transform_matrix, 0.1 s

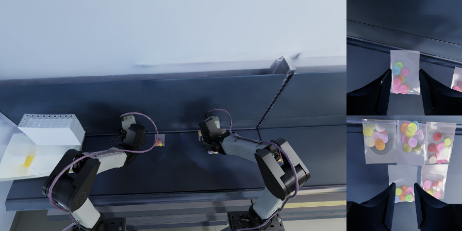R 339 -190 27, 57 -13 -81, 0 -99 15, 31. L 388 191 49, 82 17 -55, 22 -98 3, 46. Camera -89 15 914, 57 -2 -82, -5 -100 -1
right matrix: 0.819 0.001 0.573 0.339 0.090 -0.988 -0.126 -0.190 0.566 0.155 -0.810 0.027; gripper: 0.031
left matrix: 0.533 0.218 0.817 0.388 0.144 -0.976 0.166 0.191 0.834 0.029 -0.552 0.049; gripper: 0.046

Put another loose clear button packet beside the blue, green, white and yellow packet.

right matrix: 0.824 -0.005 0.567 0.339 0.087 -0.987 -0.136 -0.193 0.560 0.162 -0.813 0.021; gripper: 0.030
left matrix: 0.564 0.194 0.802 0.373 0.129 -0.981 0.147 0.164 0.815 0.021 -0.578 0.064; gripper: 0.034
